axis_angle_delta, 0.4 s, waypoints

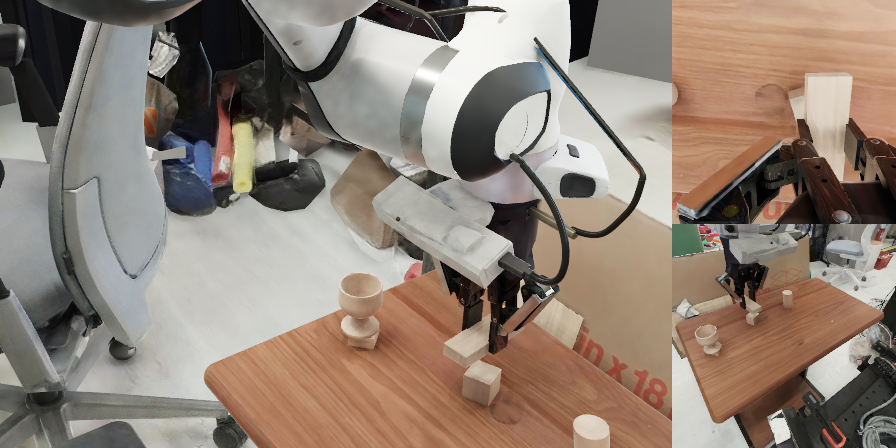R 634 142 75, 0 0 -100, -18 98 0, 29. Camera 146 -373 637, 44 72 -53, 85 -52 0

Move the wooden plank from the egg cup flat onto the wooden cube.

position: -0.6 -0.8 -2.2; rotation: -0.05 0.53 0.85 0.2; gripper: 0.0
